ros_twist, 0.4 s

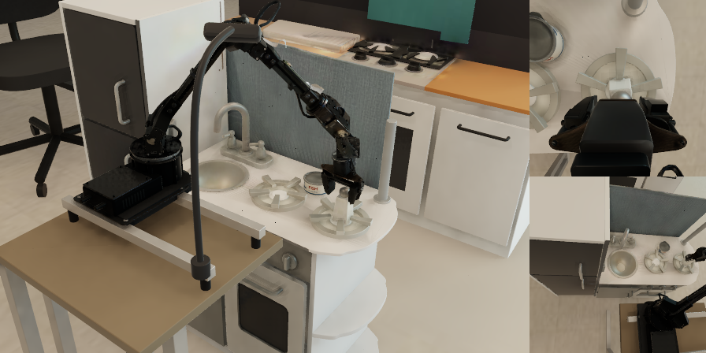R 269 -270 79, 16 1 -99, -5 -100 -1, 55. Camera -673 -779 732, 69 52 -50, 60 -80 0

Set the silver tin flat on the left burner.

twist: {linear: {x: 0.019, y: 0.066, z: 0.085}, angular: {x: 0.03, y: 0.08, z: -0.66}}
gripper: {position: 0.056}
